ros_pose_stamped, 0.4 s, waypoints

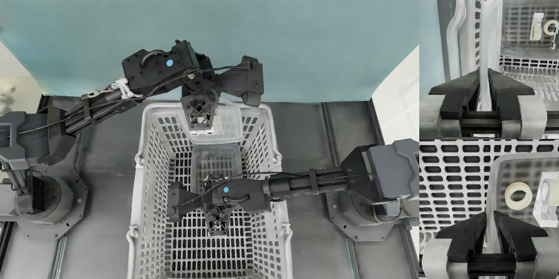R -28 -23 87, 0 1 -100, 100 3 0, 3. L 158 7 320, 17 -15 -97, -99 -3 -16, 4. Camera -142 8 840, 40 -2 -92, 0 -100 2
right_pose: {position: {x: -0.0276, y: -0.0226, z: 0.0869}, orientation: {x: -0.697, y: -0.717, z: -0.004, w: 0.005}}
right_gripper: {position: 0.0027}
left_pose: {position: {x: 0.1582, y: 0.0074, z: 0.3198}, orientation: {x: -0.710, y: 0.695, z: -0.113, w: 0.004}}
left_gripper: {position: 0.0041}

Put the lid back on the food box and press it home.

right_pose: {position: {x: -0.0301, y: -0.0190, z: 0.0791}, orientation: {x: -0.700, y: -0.714, z: 0.005, w: -0.004}}
right_gripper: {position: 0.0000}
left_pose: {position: {x: 0.1583, y: 0.0073, z: 0.3199}, orientation: {x: -0.710, y: 0.695, z: -0.113, w: 0.003}}
left_gripper: {position: 0.0000}
